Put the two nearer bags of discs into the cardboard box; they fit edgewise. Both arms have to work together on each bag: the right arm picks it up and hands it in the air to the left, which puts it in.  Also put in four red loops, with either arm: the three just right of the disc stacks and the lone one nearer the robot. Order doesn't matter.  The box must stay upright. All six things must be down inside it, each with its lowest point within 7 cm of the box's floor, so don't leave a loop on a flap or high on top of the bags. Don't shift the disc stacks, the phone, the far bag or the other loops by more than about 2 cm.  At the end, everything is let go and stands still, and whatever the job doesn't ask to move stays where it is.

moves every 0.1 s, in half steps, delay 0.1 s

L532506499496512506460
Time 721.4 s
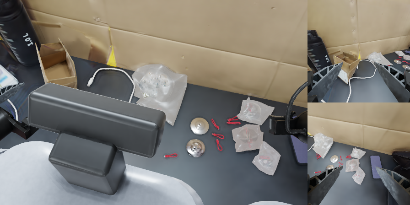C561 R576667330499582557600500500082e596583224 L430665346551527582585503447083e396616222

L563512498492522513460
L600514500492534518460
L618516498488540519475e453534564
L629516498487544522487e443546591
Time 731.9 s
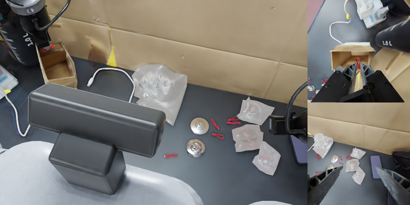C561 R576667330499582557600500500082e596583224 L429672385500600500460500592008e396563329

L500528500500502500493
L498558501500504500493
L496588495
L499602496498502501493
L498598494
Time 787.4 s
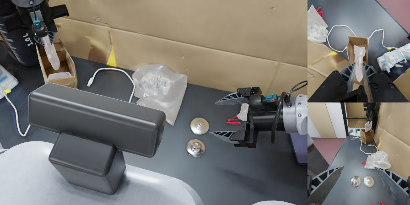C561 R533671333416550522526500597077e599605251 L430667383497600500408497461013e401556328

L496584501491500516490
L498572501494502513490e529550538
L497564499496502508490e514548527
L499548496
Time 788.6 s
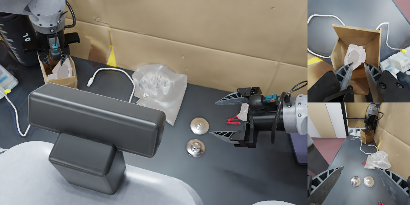C561 R533671333416550522526500597077e599605251 L428689383487599494409485462027e410569339

hold
hold
L504468501
L510436503
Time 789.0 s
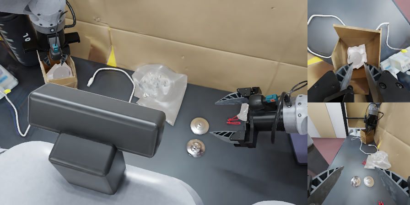C561 R533671333416550522526500597077e599605251 L428688383487599494409485462027e409568338

L508406504505500492500
L503394497508500487500
L496406489508498482500
L495424487510498480500e412490432
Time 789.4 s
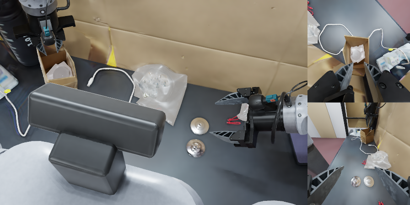C561 R533671333416550522526500597077e599605251 L430670382493600496408492462027e403560332

L492460490506498487500e438506457
L503486497504498492500
hold
hold
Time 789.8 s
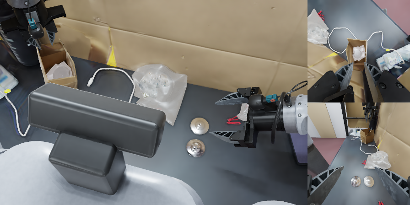C561 R533671333416550522526500597077e599605251 L429663381500600500408500461027e393559324

hold
hold
hold
hold
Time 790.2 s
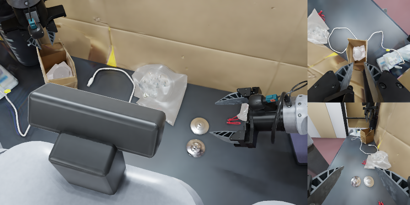C561 R533671333416550522526500597077e599605251 L429663381500600500408500461027e393559324

hold
hold
hold
hold
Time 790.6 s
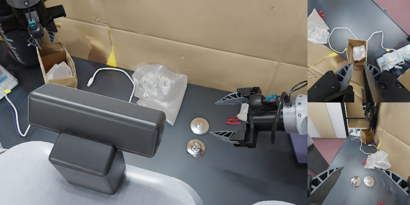C561 R533671333416550522526500597077e599605251 L429663381500600500408500461027e393559324

hold
hold
hold
hold
